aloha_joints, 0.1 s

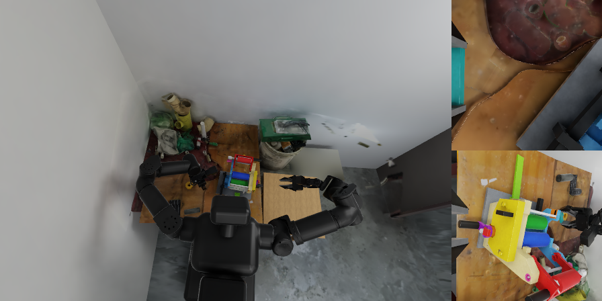R joints 40 -120 17 -93 -55 -55 32, 345 -325 242, 13 79 -60, 98 -1 20, 26. L joints -88 48 -113 -109 93 61 16, 342 192 72, 2 -6 -100, -84 -54 1, 60. Camera -85 14 1424, 47 2 -88, 9 -100 2
[-1.530, 0.832, -1.981, -1.911, 1.630, 1.060, 0.286, 0.56, 0.706, -2.099, 0.299, -1.615, -0.965, -0.958, 0.559, 0.24]

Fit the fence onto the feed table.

[-1.547, 0.870, -1.908, -1.977, 1.674, 1.074, 0.314, 0.41, 0.707, -2.079, 0.219, -1.629, -0.842, -0.964, 0.509, 0.24]
